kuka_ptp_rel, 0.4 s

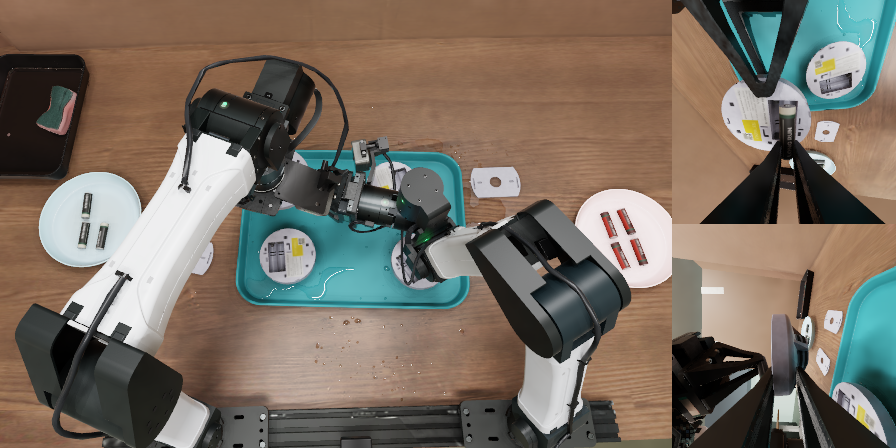R joints 29 119 45 72 -45 82, 354 81 150, 27 96 -2, 11 -5 -99, 23. L joints -24 101 92 -72 -12 83, 342 139 189, 23 12 -97, -94 28 -19, 12. Camera 63 35 809, 33 0 -94, -3 -100 -1

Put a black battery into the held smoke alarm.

R: GRIP(0.0)
L: PTP_REL {A1 -0.17, A2 0.70, A3 0.01, A4 -0.06, A5 -0.13, A6 -0.40}
L: GRIP(0.0)
